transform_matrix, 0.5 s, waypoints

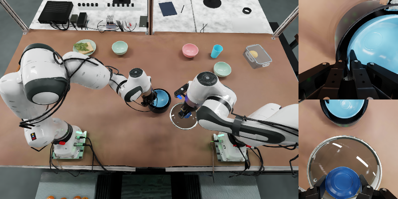R 93 -200 238, 0 0 -100, 64 -77 0, 63. L 220 -10 83, -4 -25 -97, 64 -75 17, 6. Camera -218 9 1054, 43 0 -90, 2 -100 1
right matrix: 0.769 0.639 -0.001 0.093 0.639 -0.769 0.002 -0.200 0.001 -0.002 -1.000 0.238; gripper: 0.063
left matrix: 0.763 0.644 -0.044 0.220 0.615 -0.746 -0.253 -0.010 -0.196 0.166 -0.966 0.083; gripper: 0.006

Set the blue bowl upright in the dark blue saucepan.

right matrix: 0.773 0.635 -0.002 0.093 0.635 -0.773 -0.005 -0.199 -0.005 0.002 -1.000 0.238; gripper: 0.022
left matrix: 0.782 0.621 -0.050 0.223 0.590 -0.764 -0.261 -0.020 -0.201 0.175 -0.964 0.064; gripper: 0.000
